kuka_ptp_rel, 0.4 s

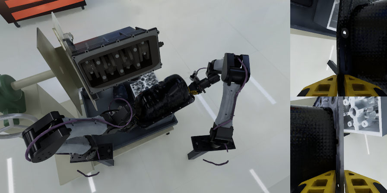R joints -13 139 83 -68 -50 -32, 324 -257 465, -18 83 -53, -5 -55 -83, 9. L joints -58 74 19 -2 -3 -97, 149 87 500, 33 -43 -84, 54 -64 54, 8. Camera -158 40 1353, 47 -2 -88, -8 -100 -2

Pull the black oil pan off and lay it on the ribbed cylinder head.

R: PTP_REL {A1 0.23, A2 9.60, A3 9.72, A4 -0.54, A5 -0.54, A6 -1.99}
R: GRIP(0.0)
L: PTP_REL {A1 1.91, A2 14.86, A3 -0.56, A4 16.51, A5 -1.17, A6 2.30}
L: GRIP(0.0)
